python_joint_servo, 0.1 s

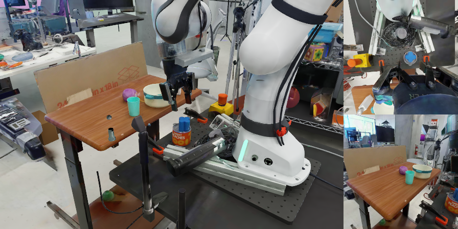R joints 2 -21 7 -168 4 135 8, 262 41 97, -23 -1 -97, 4 100 -2, 66. Camera -257 693 509, 58 -67 -47, -75 -66 0
arm.servo_j([0.037, -0.366, 0.120, -2.940, 0.077, 2.356, 0.132])
arm.gripper.move(0.066)

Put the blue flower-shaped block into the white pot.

arm.servo_j([0.062, -0.375, 0.117, -2.961, 0.119, 2.372, 0.124])
